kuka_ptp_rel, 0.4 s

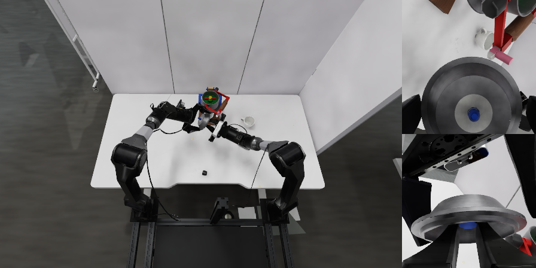R joints 31 111 -52 -36 -54 -3, 369 33 203, 50 87 -5, 81 -44 38, 15. L joints -18 101 -76 -57 52 -20, 371 42 212, 20 -76 -62, 46 -49 74, 99. Camera -151 46 1043, 47 0 -88, 2 -100 1

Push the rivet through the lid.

R: PTP_REL {A1 -0.22, A2 -0.46, A3 0.61, A4 -0.31, A5 -0.17, A6 0.25}
R: GRIP(0.0)
L: PTP_REL {A1 -0.17, A2 0.05, A3 -0.13, A4 -0.11, A5 -0.15, A6 0.03}
L: GRIP(99.4)
